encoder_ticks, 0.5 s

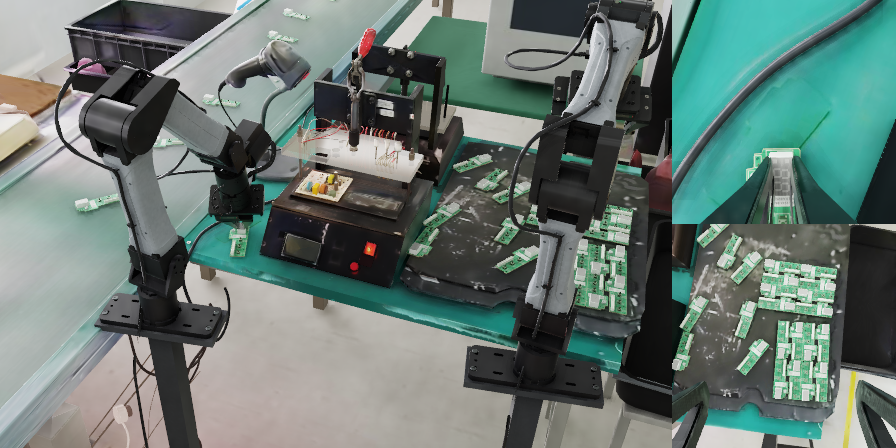R joints -14 76 98 -83 -6 -11, 275 -361 313, 49 -2 -87, -2 -100 1, 98. L joints -18 82 35 -22 -11 -28, 278 255 21, 39 7 -92, 21 -98 1, 14. Camera -876 -176 883, 80 17 -58, 21 -98 0
1892,2917,3168,1101,1984,1922,98,1848,2984,2452,1794,1924,1733,14

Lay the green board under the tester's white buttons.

1892,2917,3168,1101,1984,1922,98,1847,2982,2450,1796,1911,1727,0
